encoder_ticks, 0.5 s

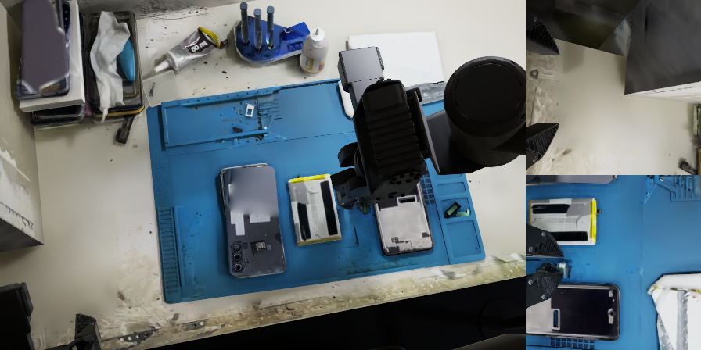R joints -64 -47 94 -106 -144 22 -68, 339 -143 35, 0 0 -100, -3 -100 0, 19. L joints 41 18 11 -149 54 71 46, 237 285 56, 48 17 -86, 12 -98 -13, 80. Camera 151 29 852, 28 -5 -96, -19 -98 0
1315,1508,3122,838,410,2300,1270,19,2509,2255,2174,357,2667,2852,2576,80

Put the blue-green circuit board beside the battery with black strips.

1330,1529,3131,865,431,2292,1288,13,2509,2255,2174,357,2667,2852,2576,79
